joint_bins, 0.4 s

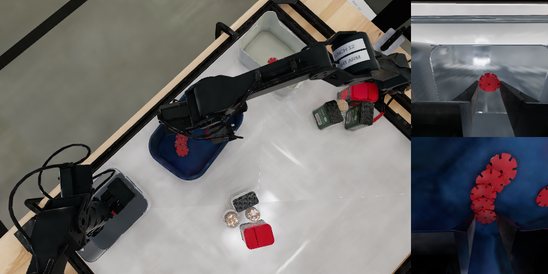R joints -30 138 114 -67 13 -95, 269 -81 18, 18 -12 -98, 43 90 -3, 30. L joints 54 106 64 -49 -1 -36, 256 279 20, 1 0 -100, 1 -100 0, 30. Camera 140 48 755, 11 -10 -99, -70 -72 -1

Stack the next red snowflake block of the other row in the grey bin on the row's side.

127 127 137 117 125 136 62 128 127 130 124 128 128 145
